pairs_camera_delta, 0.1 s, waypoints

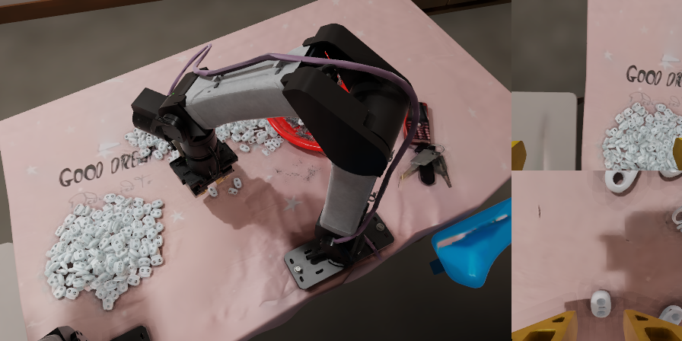R -89 25 744, 1 48 88, 79 -54 29, 27. L -422 -25 460, -21 2 98, 90 -39 20, 94. Camera 699, 0 -47 -88

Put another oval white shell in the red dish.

R: position x=+1 y=+3 z=-1 rotation rx=-0.3 ry=+0.5 rz=+0.7 grip=-1 | L: position x=+0 y=+0 z=+0
